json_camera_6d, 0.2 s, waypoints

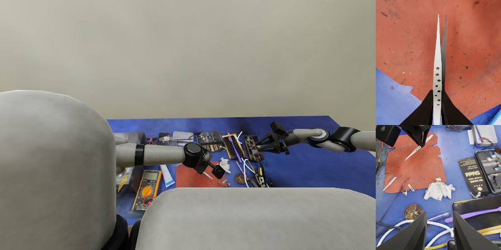R 316 97 557, -78 39 49, 7 -72 69, 27. L 59 217 622, 1 69 73, -62 57 -54, 8. Base. Camera 659, -1 -69 -72
{"right": {"position": [0.316, 0.097, 0.557], "rotation": [-0.620, -0.573, -0.536, 0.075, -0.723, 0.687], "gripper": 0.027}, "left": {"position": [0.059, 0.217, 0.622], "rotation": [0.785, 0.445, -0.431, -0.620, 0.573, -0.536], "gripper": 0.008}, "base": [0.000, 0.000, 0.000]}

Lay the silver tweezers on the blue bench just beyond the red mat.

{"right": {"position": [0.316, 0.097, 0.557], "rotation": [-0.620, -0.573, -0.536, 0.074, -0.723, 0.687], "gripper": 0.028}, "left": {"position": [0.047, 0.207, 0.631], "rotation": [0.862, 0.362, -0.354, -0.506, 0.630, -0.589], "gripper": 0.000}, "base": [0.000, 0.000, 0.000]}
